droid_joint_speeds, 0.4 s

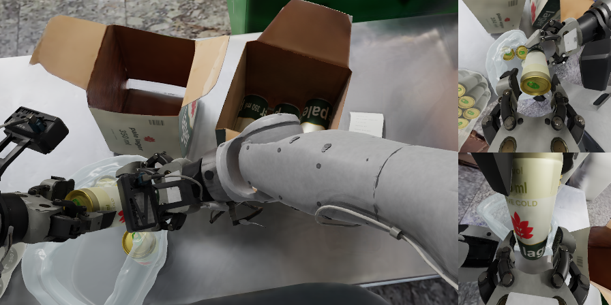R joints 59 -95 -64 -103 14 -22 -37, 366 133 253, -1 88 -48, 97 12 21, 77. L joints 81 46 -99 -124 -63 -8 -45, 342 174 327, 24 -48 -84, -48 -81 33, 61. Camera 180 7 912, 35 -4 -94, -12 -99 0

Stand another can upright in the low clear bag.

[0.03, 0.02, 0.00, -0.02, -0.01, -0.02, 0.00, 0.35, -0.05, -0.02, 0.04, -0.03, 0.01, 0.00, -0.01, 0.73]
